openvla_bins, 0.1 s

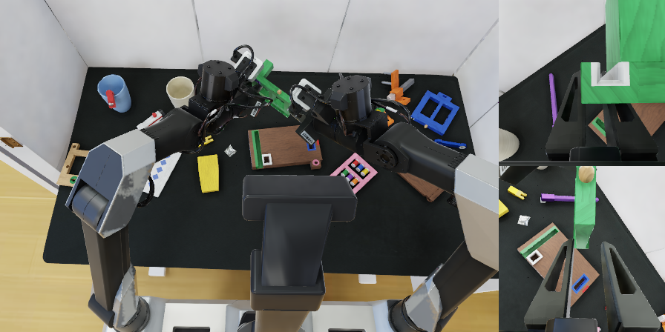R 103 -123 762, -49 -40 78, 61 -79 -2, 26. L 17 -188 818, 50 -51 70, 78 61 -12, 17. Camera 968, -1 -39 -92

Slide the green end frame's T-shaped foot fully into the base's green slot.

128 128 128 128 128 128 70 128 128 128 128 128 128 0
